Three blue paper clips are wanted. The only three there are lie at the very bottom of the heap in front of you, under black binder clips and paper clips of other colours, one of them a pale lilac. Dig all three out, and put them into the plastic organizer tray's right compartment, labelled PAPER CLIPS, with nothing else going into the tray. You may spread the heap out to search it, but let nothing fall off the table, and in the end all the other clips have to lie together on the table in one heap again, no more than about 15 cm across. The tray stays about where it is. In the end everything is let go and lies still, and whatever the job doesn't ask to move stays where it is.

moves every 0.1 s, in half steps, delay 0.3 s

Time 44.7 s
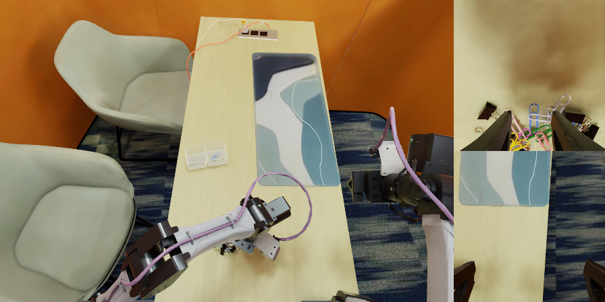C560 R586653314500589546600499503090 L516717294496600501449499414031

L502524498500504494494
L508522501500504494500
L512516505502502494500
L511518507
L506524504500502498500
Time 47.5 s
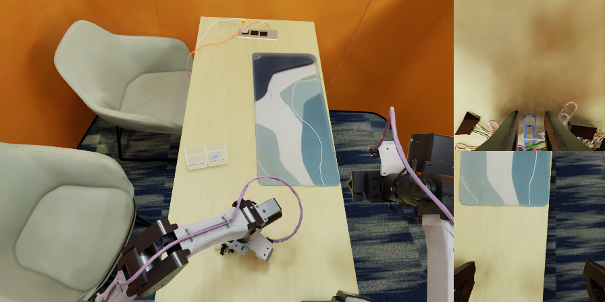C560 R586653314500589546600499503090 L512724295498600500448499415020

L498502502
L500502502
hold
L498502504
L498502504
L498502504
L498502502
L493496511502500498500
L488490519
L489504511
L488520505500500502500
L490520501500500502486
L490518501500500502486
L490518499498500504494
L490518499
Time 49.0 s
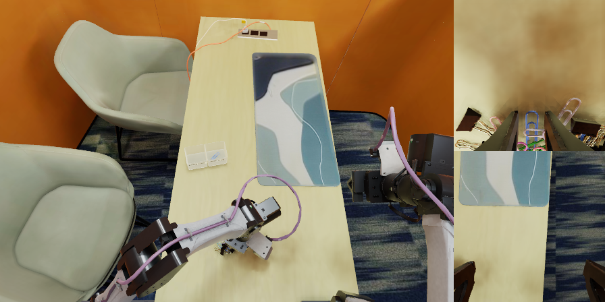C560 R586653314500589546600499503090 L512724296498600501448499414016

L490518499
L490518499
L500502494
L509486489500500502500
L528482478
L542480471
L551472470
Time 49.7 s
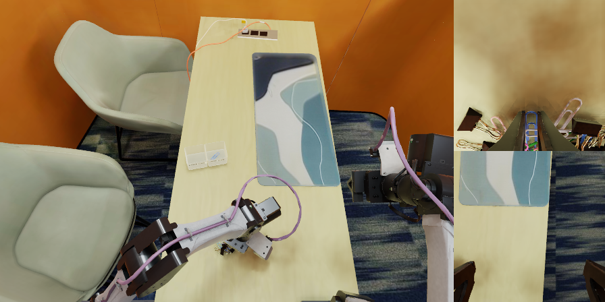C560 R586653314500589546600499503090 L512724296497600501448499414009

L544464472
L523446484
L511430491500496500500
L496454496
L490480495498498504500
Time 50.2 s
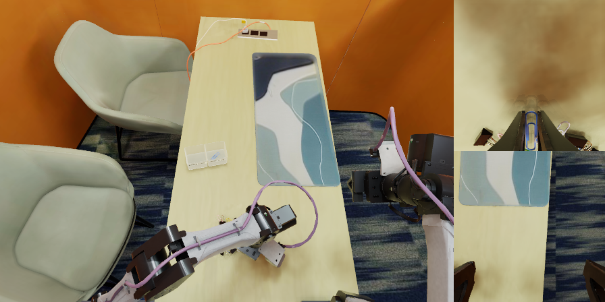C560 R586653314500589546600499503090 L521720290498600501447500415009

L490490495
L494490498
L498490500
L500490500
L500490500
